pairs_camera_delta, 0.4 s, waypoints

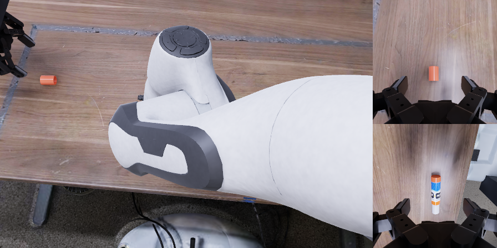R -60 35 776, -17 45 87, -1 89 -46, 85. L -388 -159 879, 43 43 80, -1 88 -47, 85. Camera 814, 0 -46 -89

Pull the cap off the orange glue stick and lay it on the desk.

done
